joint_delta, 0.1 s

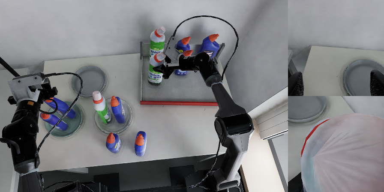R joints 6 118 -99 55 55 -81, 486 -86 203, 35 71 -61, 90 -43 1, 47. L joints 15 63 -65 -19 31 16, 355 353 346, 87 14 -47, 16 -99 0, 65. Camera 18 12 974, 39 -3 -92, -8 -100 0

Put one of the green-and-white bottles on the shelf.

R501511510506492490484 L500500500500500500501
